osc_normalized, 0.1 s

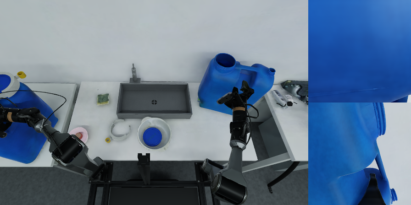R 338 -411 368, 96 -27 0, -7 -27 96, 54. L 180 736 372, 7 100 0, 1 0 100, 55. Camera -129 21 996, 51 -2 -86, 0 -100 2

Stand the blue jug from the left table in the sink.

[-0.020, 0.058, 0.006, 0.159, -0.002, 0.005, -0.08, 0.000, 0.000, 0.000, 0.000, 0.000, 0.000, -0.08]
